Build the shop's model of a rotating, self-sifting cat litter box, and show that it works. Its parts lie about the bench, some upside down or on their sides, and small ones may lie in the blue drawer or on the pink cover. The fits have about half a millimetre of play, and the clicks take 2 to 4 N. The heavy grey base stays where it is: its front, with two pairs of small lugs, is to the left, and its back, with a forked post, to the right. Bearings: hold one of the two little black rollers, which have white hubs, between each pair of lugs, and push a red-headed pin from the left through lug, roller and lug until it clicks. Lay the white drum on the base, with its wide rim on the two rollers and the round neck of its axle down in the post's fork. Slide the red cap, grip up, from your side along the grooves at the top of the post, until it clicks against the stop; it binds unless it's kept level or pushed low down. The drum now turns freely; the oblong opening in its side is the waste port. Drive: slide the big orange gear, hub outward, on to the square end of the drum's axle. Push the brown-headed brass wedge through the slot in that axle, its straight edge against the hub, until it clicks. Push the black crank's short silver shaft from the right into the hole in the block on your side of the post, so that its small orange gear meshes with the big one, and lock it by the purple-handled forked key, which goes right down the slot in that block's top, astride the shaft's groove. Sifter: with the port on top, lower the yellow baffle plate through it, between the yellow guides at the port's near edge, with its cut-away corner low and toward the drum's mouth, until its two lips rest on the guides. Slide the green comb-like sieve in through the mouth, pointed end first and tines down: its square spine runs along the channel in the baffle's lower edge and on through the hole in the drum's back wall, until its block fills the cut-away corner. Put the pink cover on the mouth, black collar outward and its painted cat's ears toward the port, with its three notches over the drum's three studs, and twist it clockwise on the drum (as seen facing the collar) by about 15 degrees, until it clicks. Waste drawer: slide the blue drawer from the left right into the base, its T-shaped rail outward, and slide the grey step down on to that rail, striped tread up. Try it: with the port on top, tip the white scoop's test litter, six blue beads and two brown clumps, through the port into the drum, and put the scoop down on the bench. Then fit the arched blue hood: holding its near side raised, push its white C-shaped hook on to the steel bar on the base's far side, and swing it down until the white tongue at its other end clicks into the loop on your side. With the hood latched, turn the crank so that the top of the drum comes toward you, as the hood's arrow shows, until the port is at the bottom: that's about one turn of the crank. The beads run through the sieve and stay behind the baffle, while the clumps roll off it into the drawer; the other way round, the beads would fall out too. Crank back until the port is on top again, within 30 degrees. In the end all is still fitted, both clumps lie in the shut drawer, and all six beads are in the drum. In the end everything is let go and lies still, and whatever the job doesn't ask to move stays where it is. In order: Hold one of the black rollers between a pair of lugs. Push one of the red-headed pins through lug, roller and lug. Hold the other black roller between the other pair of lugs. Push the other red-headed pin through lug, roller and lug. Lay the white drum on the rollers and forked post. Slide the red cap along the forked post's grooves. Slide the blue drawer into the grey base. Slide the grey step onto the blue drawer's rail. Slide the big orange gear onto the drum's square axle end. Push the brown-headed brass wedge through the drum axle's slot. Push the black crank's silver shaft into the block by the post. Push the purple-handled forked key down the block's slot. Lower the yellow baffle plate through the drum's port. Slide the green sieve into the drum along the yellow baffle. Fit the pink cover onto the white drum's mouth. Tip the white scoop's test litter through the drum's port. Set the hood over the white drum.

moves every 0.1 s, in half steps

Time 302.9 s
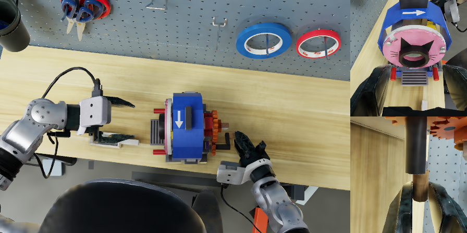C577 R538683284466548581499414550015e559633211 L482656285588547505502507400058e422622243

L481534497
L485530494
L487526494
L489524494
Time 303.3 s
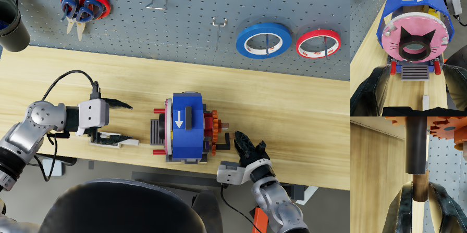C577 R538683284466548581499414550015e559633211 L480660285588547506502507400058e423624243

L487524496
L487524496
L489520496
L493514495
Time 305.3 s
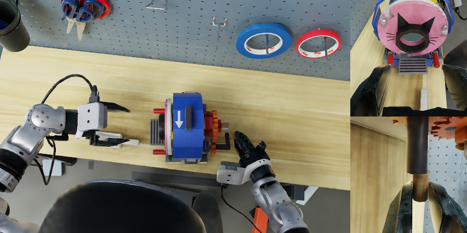C577 R538683284465547581500413550015e558633211 L479664284587548505502506400058e424625242

R502518489
R502522486
R501520482
R502520477
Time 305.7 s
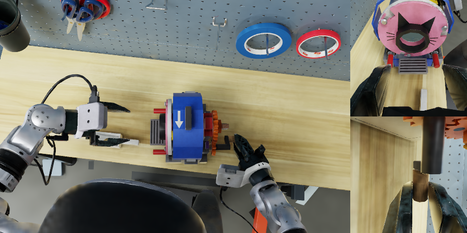C577 R538686282466546582501413549015e558634211 L479664284587548505502506400058e424625242

R502516475
R501516471
R500510474
R500506474
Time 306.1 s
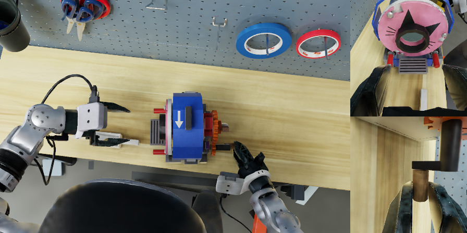C577 R538688278466547581501414550015e557633209 L479664284587548505502506400058e424625242

R500500476
R500496478
R501492480
R501490480
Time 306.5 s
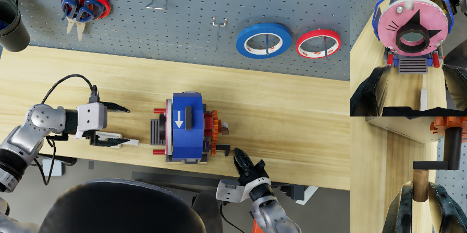C577 R538687274466548581501414551015e558632206 L479664284587548505502506400058e424625242

R501486482
R500484486
R500482490
R501480492
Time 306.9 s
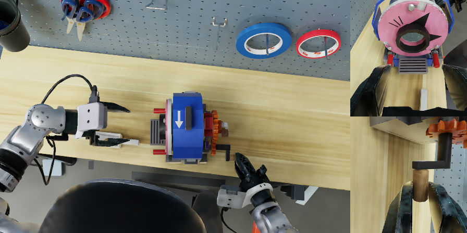C577 R538684271466548581500414551015e559630203 L479664284587548505502506400058e424625242

R501478494
R499476496
R500476500
R498474502
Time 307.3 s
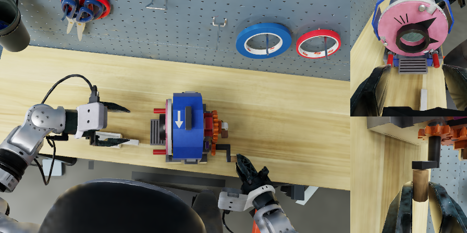C577 R538681270466548581499414551015e560627201 L479664284587548505502506400058e424625242

R499474506
R500474510
R500476514
R498478514
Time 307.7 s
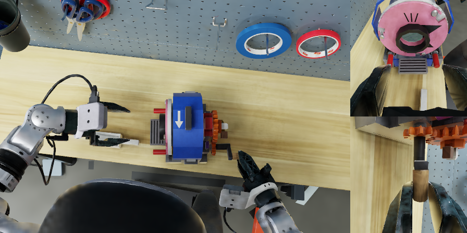C577 R539677272466547581499413550015e561626200 L479664284587548505502506400058e424625242

R498482514
R499486516
R499490518
R499492518
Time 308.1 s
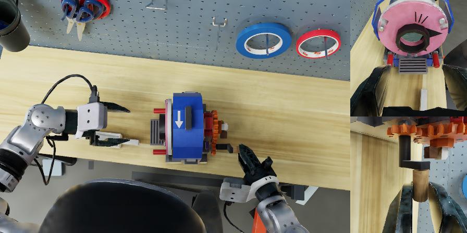C577 R539674275466547582500413550015e562626201 L479664284587548505502506400058e424625242

R499496518
R499498518
R499502518
R499506518
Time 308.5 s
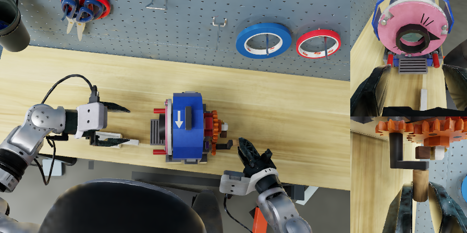C577 R538674279466547581499413550015e562627204 L479664284587548505502506400058e424625242

R501508518
R501512518
R501514516
R500516514
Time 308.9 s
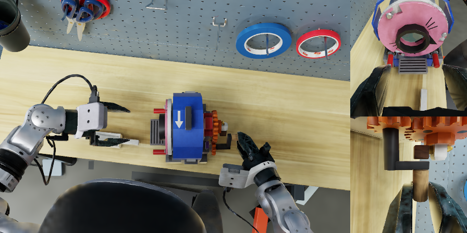C577 R538676282466547581499414550015e561629207 L479664284587548505502506400058e424625242

R502520512
R502520510
R501520508
R501520504
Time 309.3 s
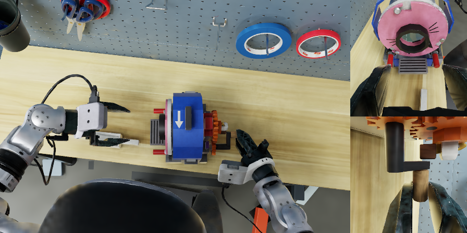C577 R538679284466547581500414550015e560631209 L479664284587548505502506400058e424625242

R502518502
R502516500
R502516500
R502516500
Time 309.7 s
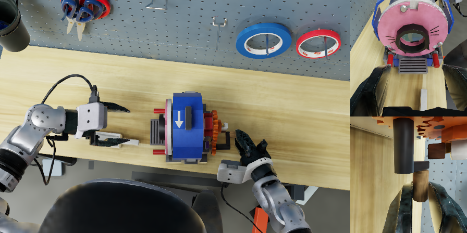C577 R538681284465547581501414550015e560632211 L479664284587548505502506400058e424625242

R502514498
R502508498
R502504498
R502504498
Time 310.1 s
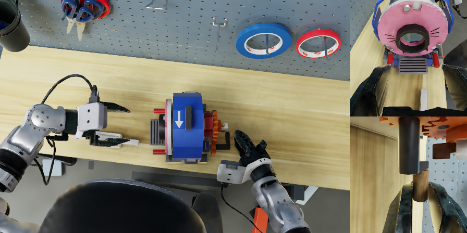C577 R538682284465547581501413550015e559632211 L479664284587548505502506400058e424625242

R502504500
R502504500
R502504498
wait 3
R502498500
R502496500498500498500
R502488500
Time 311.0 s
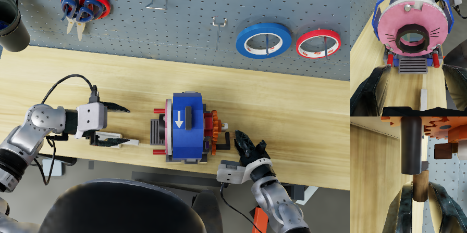C577 R538682284466548581500414551015e559632211 L479664284587548505502506400058e424625242

R502480500
R501474496
R501470494
R500470490
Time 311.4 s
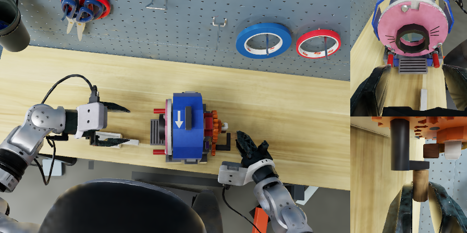C577 R538678283466548581499414551015e561630208 L479664284587548505502506400058e424625242

R500470486
R499476480
R500482476
R500488474
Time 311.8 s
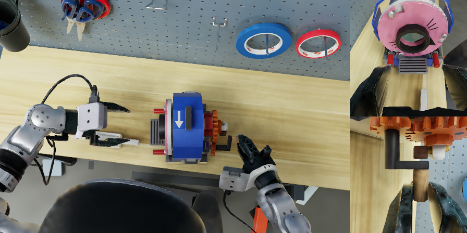C577 R538674280466547581499413550015e562628205 L479664284587548505502506400058e424625242

R499492472
R499500472
R501506469
R501514471
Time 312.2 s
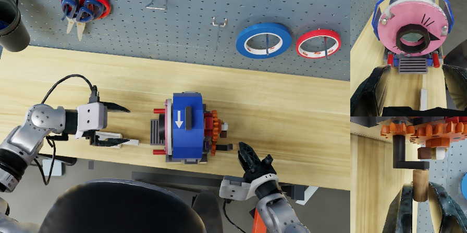C577 R538674275466546582501413549015e562626201 L479664284587548505502506400058e424625242

R501520471
R500528476
R500532476
R499534482
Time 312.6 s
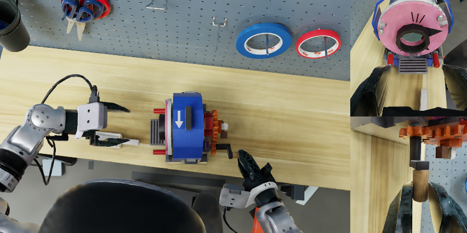C577 R539678271466547581500413550015e561626201 L479664284587548505502506400058e424625242

R500536488
R500530498
R501528504
R500526510
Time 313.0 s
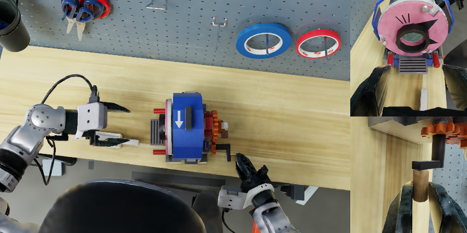C577 R539684271466548581499414551015e560629203 L479664284587548505502506400058e424625242

R500524512
R501520518
R501518520
R500512524
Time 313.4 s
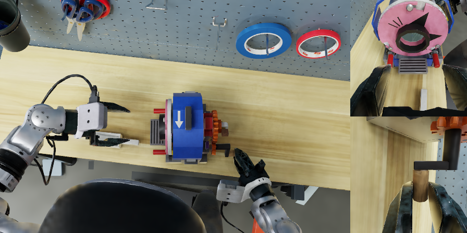C577 R538687275466548581499414551015e558632207 L479664284587548505502506400058e424625242

R500508526
R500502526
R500498526
R500492524
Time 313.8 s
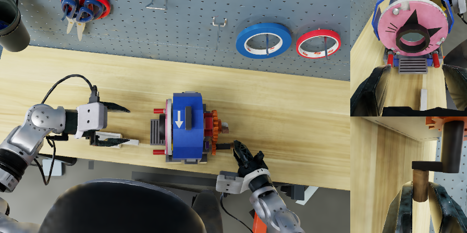C577 R538687280466548581498414551015e558633210 L479664284587548505502506400058e424625242

R500486524
R502480522
R502474522
R501470520
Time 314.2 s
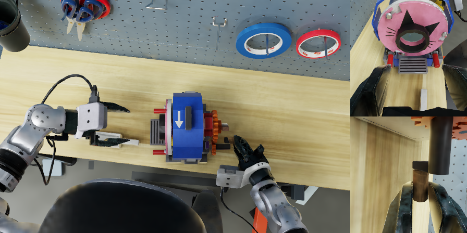C577 R538686282466550580498415553015e559633211 L479664284587548505502506400058e424625242

R501468518
R500474512
R501482506
R501486504
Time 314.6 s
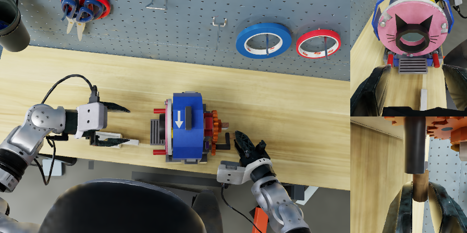C577 R538682284466549580498414552015e559632211 L479664284587548505502506400058e424625242

R500490502
R500494502
R500494502
R500494502
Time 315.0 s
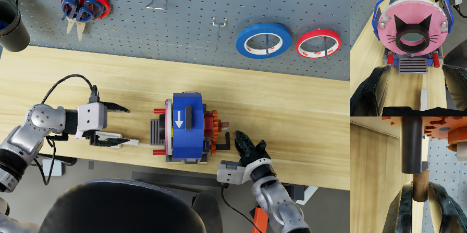C577 R538682284466549580498414551015e560632211 L479664284587548505502506400058e424625242

R500494502
R502496502
hold
hold
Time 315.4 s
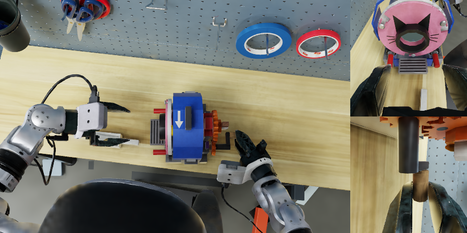C577 R538681284466548580499414551015e560632211 L479664284587548505502506400058e424625242

hold
hold
hold
hold
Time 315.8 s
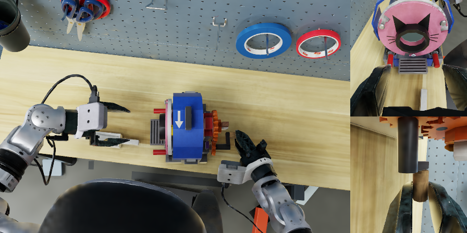C577 R538681284465548580499414551015e560632211 L479664284587548505502506400058e424625242

hold
hold
hold
hold
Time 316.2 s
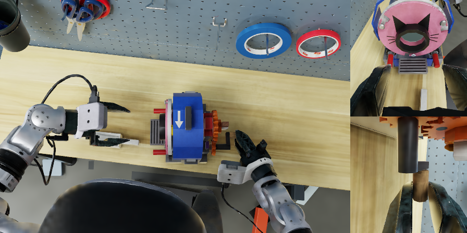C577 R538681284465548580499414551015e560632211 L479664284587548505502506400058e424625242

hold
hold
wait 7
L518498501
L533496501
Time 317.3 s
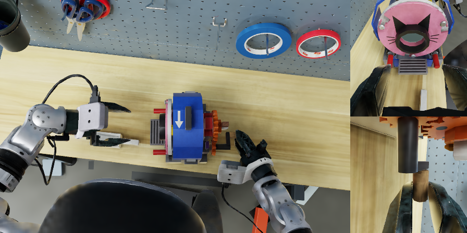C577 R538681284466548581499414551015e560632211 L480664284587549505502506400058e424625243

L541494501
L536494500
L530494499
L526496500
